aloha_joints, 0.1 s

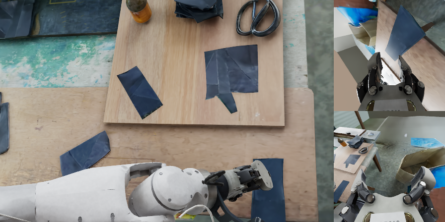R joints -80 -58 121 -131 -35 -8 79, 453 -354 283, 93 23 -28, 24 -97 -1, 126. L joints 11 -38 19 -125 103 -24 -11, 333 28 42, 27 -64 -72, -32 65 -69, 44. Camera 165 5 885, 34 24 -91, 8 -97 -23
[0.200, -0.667, 0.335, -2.179, 1.794, -0.420, -0.194, 0.35, -1.399, -1.010, 2.119, -2.280, -0.613, -0.139, 1.384, 1.00]

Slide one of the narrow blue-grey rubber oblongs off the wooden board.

[0.182, -0.726, 0.305, -2.142, 1.730, -0.475, -0.232, 0.35, -1.399, -1.010, 2.119, -2.280, -0.613, -0.139, 1.384, 1.00]
